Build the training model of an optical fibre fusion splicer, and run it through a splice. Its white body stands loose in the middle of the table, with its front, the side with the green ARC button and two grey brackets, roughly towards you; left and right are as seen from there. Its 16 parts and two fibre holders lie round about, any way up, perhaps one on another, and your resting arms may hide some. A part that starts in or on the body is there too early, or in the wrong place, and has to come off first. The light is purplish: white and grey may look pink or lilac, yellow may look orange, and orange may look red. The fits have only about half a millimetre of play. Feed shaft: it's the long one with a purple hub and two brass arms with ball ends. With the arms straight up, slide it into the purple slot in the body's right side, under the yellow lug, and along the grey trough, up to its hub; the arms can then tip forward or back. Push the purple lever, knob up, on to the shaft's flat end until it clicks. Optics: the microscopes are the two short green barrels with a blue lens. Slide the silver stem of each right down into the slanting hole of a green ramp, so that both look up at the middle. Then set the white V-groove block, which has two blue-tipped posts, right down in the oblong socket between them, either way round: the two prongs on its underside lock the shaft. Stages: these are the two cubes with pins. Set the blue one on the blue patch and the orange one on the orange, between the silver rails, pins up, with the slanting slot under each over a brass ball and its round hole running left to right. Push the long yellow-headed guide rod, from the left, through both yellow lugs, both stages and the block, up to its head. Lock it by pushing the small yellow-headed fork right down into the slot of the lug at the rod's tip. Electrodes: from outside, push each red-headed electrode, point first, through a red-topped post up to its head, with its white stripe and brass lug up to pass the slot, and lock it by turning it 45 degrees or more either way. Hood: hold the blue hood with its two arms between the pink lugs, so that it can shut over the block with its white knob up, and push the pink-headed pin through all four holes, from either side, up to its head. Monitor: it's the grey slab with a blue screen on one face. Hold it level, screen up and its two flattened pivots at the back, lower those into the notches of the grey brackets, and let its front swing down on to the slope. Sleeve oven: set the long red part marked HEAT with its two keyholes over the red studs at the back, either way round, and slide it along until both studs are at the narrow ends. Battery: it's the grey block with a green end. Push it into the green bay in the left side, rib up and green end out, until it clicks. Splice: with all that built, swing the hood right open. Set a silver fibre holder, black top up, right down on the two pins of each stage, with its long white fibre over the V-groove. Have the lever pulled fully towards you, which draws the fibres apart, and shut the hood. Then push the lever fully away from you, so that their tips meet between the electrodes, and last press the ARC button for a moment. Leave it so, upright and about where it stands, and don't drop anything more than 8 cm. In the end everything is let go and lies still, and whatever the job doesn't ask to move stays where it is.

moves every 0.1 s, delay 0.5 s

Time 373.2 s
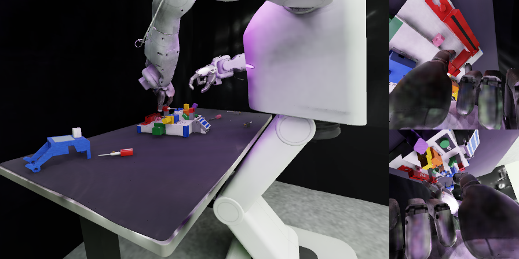C515 R503518499471582451596525487036e617469537 L460537479459583539523468592031e491446387

L500501499509500497500
hold
hold
hold
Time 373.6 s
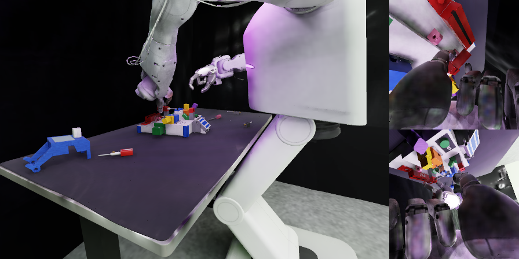C515 R503518499471582451596525487036e617469537 L460537479465573559519444581031e491452384

hold
L500500500500500500474
L500500500500500500474
L500500500500500500492
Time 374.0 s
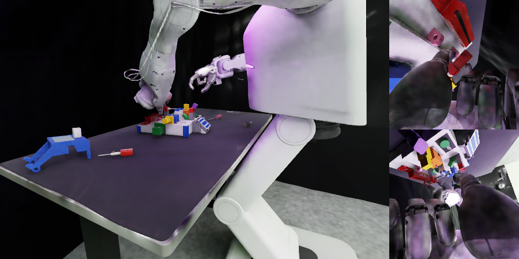C515 R503518499471582451596525487036e617469537 L460537479467569565518437576031e491456383

L500500500500500500493
L500500500500500500493
L500500500493500503490
L500500500485500505490
L500499500482500506490
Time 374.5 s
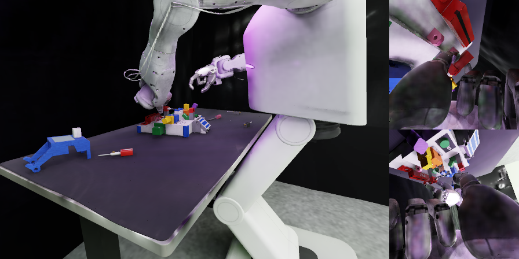C515 R503518499471582451596525487036e617469537 L460538479467569564518438576016e491455383

L500499501483500506490
L499499501483501505490
L500499501482501505490
L500499501482500506490e507479522
L500499500483500506490e508482523
